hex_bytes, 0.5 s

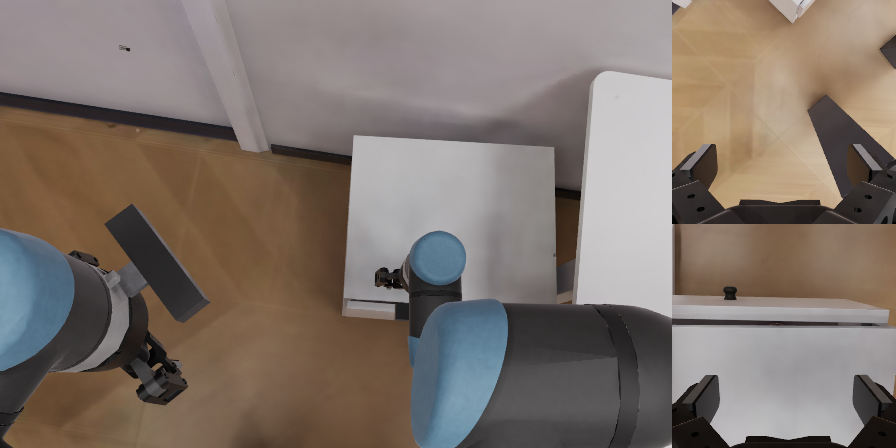R 142 1153 157, 0 100 0, -100 0 5, 85. L -183 608 38, 0 100 0, 63 0 -78, 85. Camera 989, 0 97 23, 100 0 0

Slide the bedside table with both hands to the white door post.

77E7B68328238337470118377BE8CF7DA7FD72B002
